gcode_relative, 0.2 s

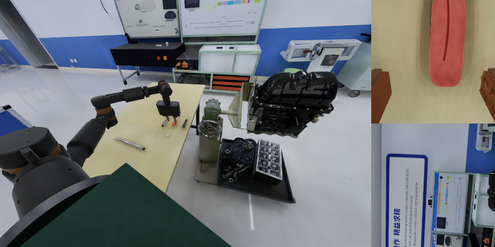R 107 -494 620, 99 1 15, 15 -1 -99, 72. L 575 533 58, 10 4 -99, 36 -93 0, 41. Base. Head 35 43. Camera 92 32 625, 59 46 -66, 57 -82 -6

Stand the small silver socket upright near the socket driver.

T2 G91 G1 X-11.4 Y-2.8 Z10.9 A-3.2 B7.9 C0.7 S41.4
